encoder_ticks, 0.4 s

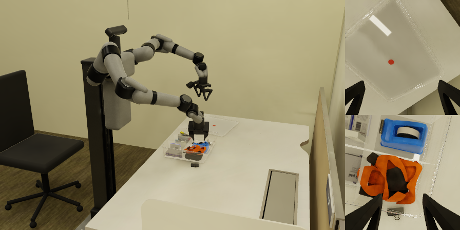R joints -53 35 -62 -86 1 18 -63, 482 -55 122, -7 36 -93, 97 24 2, 50. L joints -18 97 -19 -110 -16 -41 -65, 362 413 196, 0 0 -100, -71 70 0, 89. Camera 943 -1638 850, -34 88 -34, 93 36 0
1447,2449,1342,1068,2063,2252,1328,50,1840,3153,1837,801,1862,1582,1314,89

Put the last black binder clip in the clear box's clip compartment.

1477,2500,1391,1136,2067,2095,1277,50,1840,3153,1837,801,1862,1582,1314,89
